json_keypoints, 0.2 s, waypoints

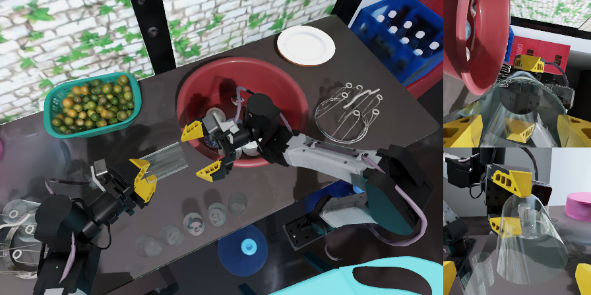R 267 -25 278, -1 100 -1, 100 1 -4, 94. L 268 86 281, 42 -89 -16, 22 -7 97, 58. Camera 41 4 808, 37 -17 -91, -41 -91 0
{"right": {"points": [268.3, -145.3, 279.7, 210.3, -25.9, 280.6, 323.7, -24.7, 276.0]}, "left": {"points": [216.6, 193.3, 300.4, 276.1, 83.5, 318.7, 259.1, 89.4, 242.9]}}

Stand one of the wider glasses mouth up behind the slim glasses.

{"right": {"points": [265.6, -148.9, 284.8, 208.4, -29.1, 285.6, 322.2, -28.8, 283.0]}, "left": {"points": [214.4, 154.3, 302.1, 269.3, 43.3, 321.7, 249.3, 44.9, 251.8]}}
